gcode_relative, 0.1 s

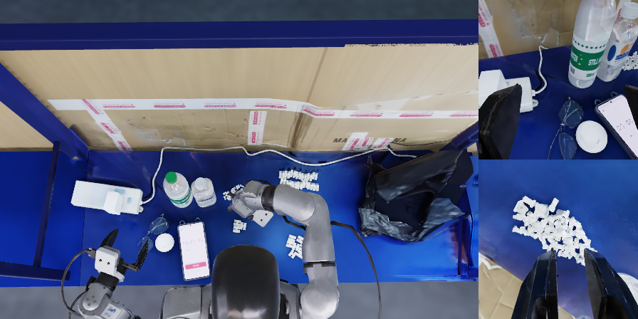R 293 14 36, 33 4 -94, -74 63 -23, 21. L 158 295 160, 90 -31 -29, -32 -95 3, 80. Camera 21 23 1112, 34 0 -94, 0 -100 0

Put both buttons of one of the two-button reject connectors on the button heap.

T1 G91 G1 X-16.1 Y0.0 Z-2.2 A-0.9 B3.7 C5.6 S20.7
